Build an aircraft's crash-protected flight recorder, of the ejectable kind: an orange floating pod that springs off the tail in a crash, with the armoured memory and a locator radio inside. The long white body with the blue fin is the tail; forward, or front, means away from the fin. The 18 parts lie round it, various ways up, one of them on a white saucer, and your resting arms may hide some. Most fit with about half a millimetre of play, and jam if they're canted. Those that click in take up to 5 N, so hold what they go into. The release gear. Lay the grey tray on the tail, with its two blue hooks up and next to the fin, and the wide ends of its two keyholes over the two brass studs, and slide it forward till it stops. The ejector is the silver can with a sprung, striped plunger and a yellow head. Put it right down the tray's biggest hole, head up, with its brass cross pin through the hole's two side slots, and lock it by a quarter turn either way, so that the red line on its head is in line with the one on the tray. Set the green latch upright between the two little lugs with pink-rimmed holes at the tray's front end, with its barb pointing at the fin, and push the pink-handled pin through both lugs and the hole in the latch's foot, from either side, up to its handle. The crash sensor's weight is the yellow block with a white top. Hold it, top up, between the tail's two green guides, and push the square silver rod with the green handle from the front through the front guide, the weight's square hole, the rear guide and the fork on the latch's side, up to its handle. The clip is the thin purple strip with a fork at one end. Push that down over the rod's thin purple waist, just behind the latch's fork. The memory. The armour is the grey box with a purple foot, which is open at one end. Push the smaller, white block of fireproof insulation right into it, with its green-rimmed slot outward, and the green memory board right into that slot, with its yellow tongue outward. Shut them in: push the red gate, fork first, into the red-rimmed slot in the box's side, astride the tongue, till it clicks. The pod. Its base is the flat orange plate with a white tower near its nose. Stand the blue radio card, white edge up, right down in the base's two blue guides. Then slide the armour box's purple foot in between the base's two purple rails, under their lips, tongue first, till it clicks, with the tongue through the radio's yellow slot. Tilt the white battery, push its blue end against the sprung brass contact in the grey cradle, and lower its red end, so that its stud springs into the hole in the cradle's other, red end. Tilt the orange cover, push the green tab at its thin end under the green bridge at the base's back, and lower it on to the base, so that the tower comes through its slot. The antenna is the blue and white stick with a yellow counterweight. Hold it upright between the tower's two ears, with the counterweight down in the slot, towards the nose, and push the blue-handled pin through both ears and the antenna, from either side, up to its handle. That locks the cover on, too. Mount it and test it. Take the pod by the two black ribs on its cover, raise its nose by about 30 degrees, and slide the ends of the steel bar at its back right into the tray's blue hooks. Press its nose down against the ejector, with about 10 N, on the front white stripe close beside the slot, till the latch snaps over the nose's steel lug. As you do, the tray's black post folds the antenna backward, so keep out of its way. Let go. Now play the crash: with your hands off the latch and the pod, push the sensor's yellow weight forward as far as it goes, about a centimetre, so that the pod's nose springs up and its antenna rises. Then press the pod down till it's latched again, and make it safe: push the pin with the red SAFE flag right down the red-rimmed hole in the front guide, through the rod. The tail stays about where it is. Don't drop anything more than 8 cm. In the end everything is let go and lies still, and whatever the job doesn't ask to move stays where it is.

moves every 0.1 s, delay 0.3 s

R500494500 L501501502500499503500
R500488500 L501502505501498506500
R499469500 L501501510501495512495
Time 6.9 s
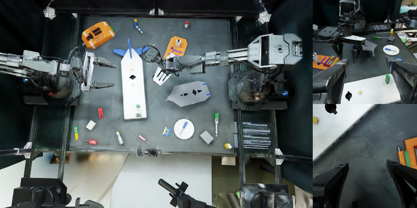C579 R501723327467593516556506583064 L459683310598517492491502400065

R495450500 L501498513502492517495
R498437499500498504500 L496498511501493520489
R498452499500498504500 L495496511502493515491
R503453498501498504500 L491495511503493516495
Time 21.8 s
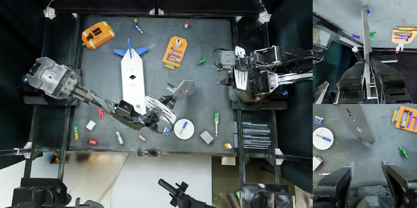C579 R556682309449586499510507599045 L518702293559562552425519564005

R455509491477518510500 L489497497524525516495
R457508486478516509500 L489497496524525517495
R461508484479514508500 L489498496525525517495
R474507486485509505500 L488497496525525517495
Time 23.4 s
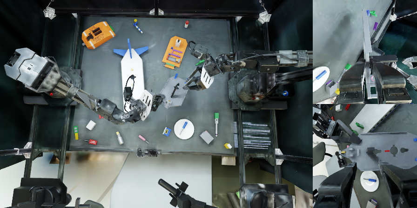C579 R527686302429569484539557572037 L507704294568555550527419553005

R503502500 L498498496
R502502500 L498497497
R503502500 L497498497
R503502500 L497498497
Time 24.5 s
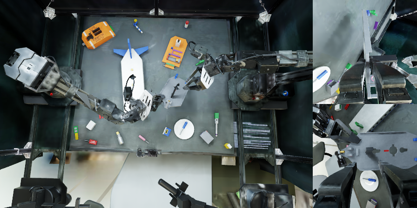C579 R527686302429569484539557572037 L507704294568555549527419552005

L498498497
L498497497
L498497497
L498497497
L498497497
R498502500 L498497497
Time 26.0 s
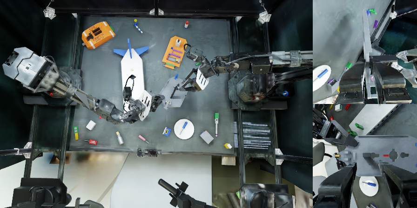C579 R523690302428568482537558573037 L507703293569554548528419551005

R495508497
R494507497
R494508497
R495505497
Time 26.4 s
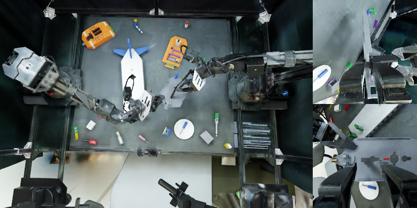C579 R520693302428567482537558572037 L507703293569554548528419551005

R496504498
R497502498
R497502498
R498501498
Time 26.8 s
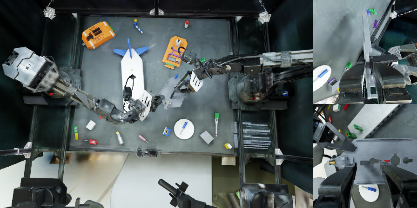C579 R519695301429568482537558572037 L507703293569554548528419551005

R498500498
R499500499
hold
R498500499
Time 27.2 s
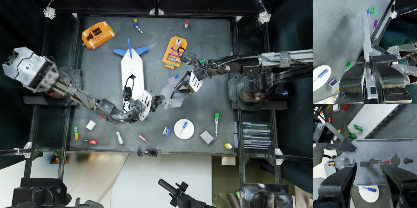C579 R519696301429568482538558572037 L507703293569554548528419551005

R499500499
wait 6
R499499499
hold
hold
hold
hold
R498498498500501500500
R496496496500502500500
R496495496
R497497498
R498498500
R498498501500502501464
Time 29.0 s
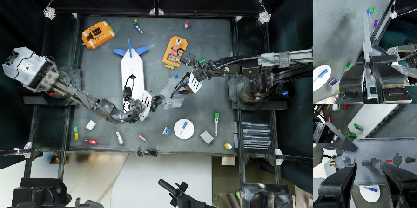C579 R518696300429568482538558572037 L507703293569554548528419551005

R499498501500501501464
R499498501500501501478
R499498501500501500486
R499498501500501500486
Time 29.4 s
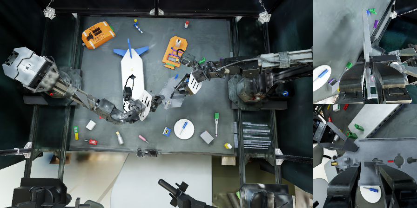C579 R518695299429568483539558572018 L507703293569554548528419551005

R499499502500501501486
R499499502
R499498502
R499498502
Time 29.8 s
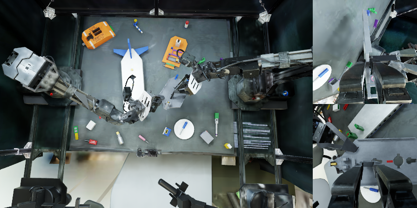C579 R518695299429569483539558572015 L507703292569554548528419551005

R499498502
R499498502
R499498502
R499498502
R499498502
R499498502
R499498502
R499498502 L500500501500500500523
R499498502 L500500501500499500523
L500500501500499500517
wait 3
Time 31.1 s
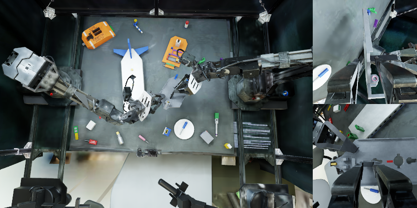C579 R517695299429568484539558572015 L507703292569554548528419551026

hold
L496497496
L491493492
L483486485
L476480477
L481487481
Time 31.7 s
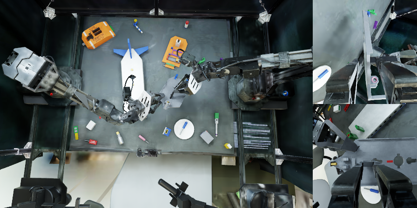C579 R517695299428568484539558572015 L506703293568554549528419551027

L489495489
L495501497
L497502500
L497502499
